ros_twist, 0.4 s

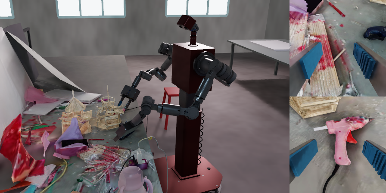R 409 -318 55, 60 26 -76, 40 -92 1, 74. L 578 210 79, 36 -56 -75, -85 -53 -2, 51. Camera 950 1678 888, -32 -88 -34, -94 34 0

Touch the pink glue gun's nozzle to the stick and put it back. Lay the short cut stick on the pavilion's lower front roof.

right_twist: {linear: {x: 0.003, y: 0.001, z: -0.009}, angular: {x: 0.01, y: 0.00, z: -0.01}}
right_gripper: {position: 0.061}
left_twist: {linear: {x: 0.004, y: -0.007, z: -0.006}, angular: {x: 0.00, y: -0.01, z: -0.03}}
left_gripper: {position: 0.034}
